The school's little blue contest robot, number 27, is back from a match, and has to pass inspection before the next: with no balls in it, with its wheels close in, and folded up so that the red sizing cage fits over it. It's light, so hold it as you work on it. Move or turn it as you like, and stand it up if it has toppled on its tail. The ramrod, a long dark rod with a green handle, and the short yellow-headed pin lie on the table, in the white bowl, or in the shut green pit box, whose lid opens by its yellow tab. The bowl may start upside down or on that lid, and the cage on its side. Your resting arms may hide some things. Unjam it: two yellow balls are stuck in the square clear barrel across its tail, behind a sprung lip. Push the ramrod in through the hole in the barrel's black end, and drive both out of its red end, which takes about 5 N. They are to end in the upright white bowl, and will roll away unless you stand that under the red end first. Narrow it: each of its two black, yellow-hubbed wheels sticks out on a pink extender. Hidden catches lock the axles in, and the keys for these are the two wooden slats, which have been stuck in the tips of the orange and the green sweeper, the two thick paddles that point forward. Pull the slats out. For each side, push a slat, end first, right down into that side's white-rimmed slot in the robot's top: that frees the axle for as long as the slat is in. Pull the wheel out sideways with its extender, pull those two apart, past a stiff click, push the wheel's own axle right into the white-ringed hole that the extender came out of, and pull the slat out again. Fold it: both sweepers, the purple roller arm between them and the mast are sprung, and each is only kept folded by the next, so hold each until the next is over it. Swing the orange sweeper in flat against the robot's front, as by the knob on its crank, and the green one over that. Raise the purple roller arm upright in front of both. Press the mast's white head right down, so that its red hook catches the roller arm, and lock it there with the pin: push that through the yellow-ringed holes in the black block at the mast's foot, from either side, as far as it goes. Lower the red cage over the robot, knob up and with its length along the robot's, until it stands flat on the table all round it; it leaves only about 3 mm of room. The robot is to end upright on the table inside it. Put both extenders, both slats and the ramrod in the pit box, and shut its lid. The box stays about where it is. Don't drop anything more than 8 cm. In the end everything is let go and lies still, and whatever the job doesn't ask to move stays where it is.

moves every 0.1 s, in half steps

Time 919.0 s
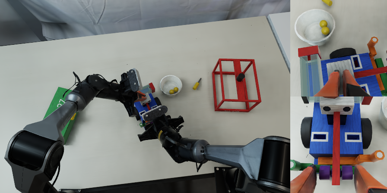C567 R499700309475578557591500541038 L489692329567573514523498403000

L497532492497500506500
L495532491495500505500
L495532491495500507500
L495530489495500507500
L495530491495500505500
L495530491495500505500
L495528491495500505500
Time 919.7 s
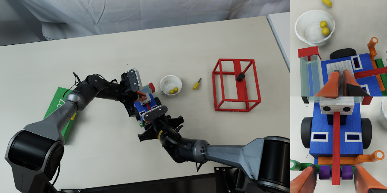C567 R499700309475578557591500541038 L489692329567572515523498403000

R498500500500500500519 L495528491495500505500
R498500500500500500519 L495528491495500505500
R500504498498500500510 L495528491495500505500
R503508494 L495528491495500505500
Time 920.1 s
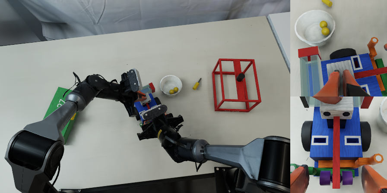C567 R498699310475578558592500540056 L489692329567572515523498403000

R503508494 L495528491495500505500
R501508496 L495528491495500505500
R506490483 L495528491495500505500
R512472469 L495528491495500505500
R515464466 L495528491495500505500
R516466470 L495528491495500505500
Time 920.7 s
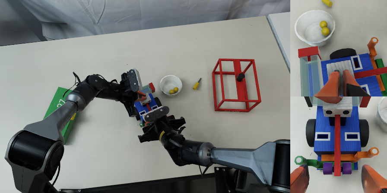C567 R499695306474578557591501540056 L489692329567572515523498403000

R513462482496508501500 L495528491495500505500
R510456489491518505500 L495528491495500505500
R514452498489520507495 L495528491495500505500
R520452503491520507495 L495528491495500505500
